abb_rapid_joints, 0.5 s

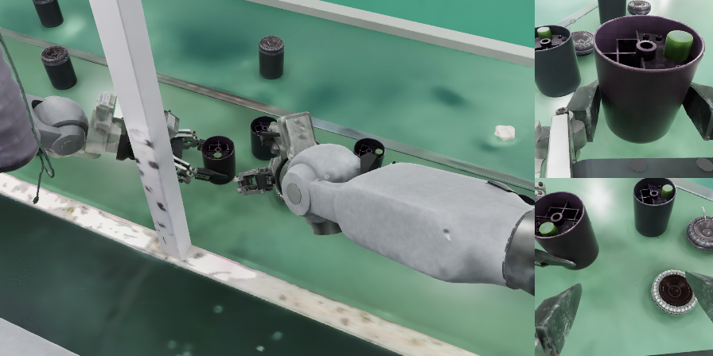R joints -140 -51 88 104 106 -15 20, 568 10 110, 52 48 -70, 68 -73 0, 88. L joints 151 43 -77 -78 -86 -29 30, 582 109 75, 40 -85 -35, -91 -42 0, 60. Camera 21 -227 790, 60 26 -76, 40 -92 0
T_ROB_R: MoveAbsJ [-140.2,-51.0,88.0,103.8,106.4,-14.6,20.0], vmax, fine, tool0;
T_ROB_R: g_MoveTo 87.5;
T_ROB_L: MoveAbsJ [151.1,43.3,-77.0,-77.9,-85.6,-28.5,30.1], vmax, fine, tool0;
T_ROB_L: g_MoveTo 60.5;

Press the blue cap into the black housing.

T_ROB_R: MoveAbsJ [-141.4,-46.8,85.0,101.8,101.6,-13.3,14.6], vmax, fine, tool0;
T_ROB_R: g_MoveTo 88.2;
T_ROB_L: g_MoveTo 47.9;
